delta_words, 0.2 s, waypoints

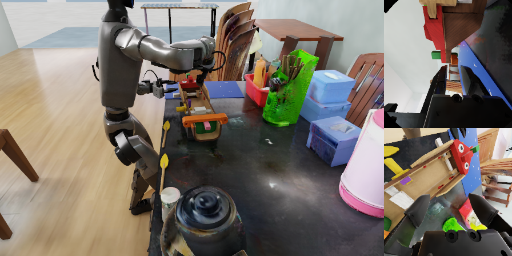R 43 330 883, -7 83 56, 35 -50 79, 73. L -76 443 1068, 98 0 19, 0 100 -3, 26. Camera 519, 0 54 84, 100 0 0

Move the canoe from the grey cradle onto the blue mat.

R right 3 down 5 near 31 tipnear 6 cw 4 tipleft 1 open 1 L left 14 up 4 near 5 tipnear 2 cw 3 open 1
